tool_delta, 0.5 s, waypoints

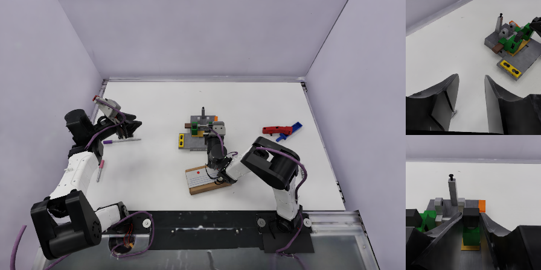R 50 740 484, 0 -6 100, 100 -1 0, 20. L -252 645 450, 70 15 70, 71 1 -71, 38. Camera 853, 1 86 51, 100 -1 0

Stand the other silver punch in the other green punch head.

R495500500500500500480 L500500500500500500501
